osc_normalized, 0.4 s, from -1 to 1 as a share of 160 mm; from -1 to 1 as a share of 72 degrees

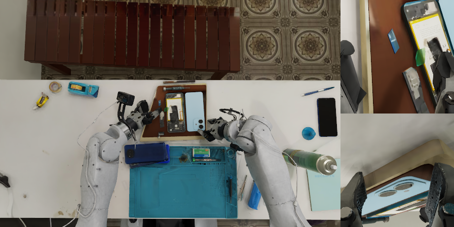R 517 -152 19, 6 44 -89, -80 56 22, 58. L 599 65 44, 60 -63 -49, -28 -74 61, 66. Camera 525 -7 862, 6 0 -100, 1 -100 0

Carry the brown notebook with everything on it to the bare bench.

[0.015, 0.002, 0.052, 0.000, -0.003, 0.000, 0.05, 0.014, -0.001, 0.050, 0.000, 0.000, 0.000, -0.08]
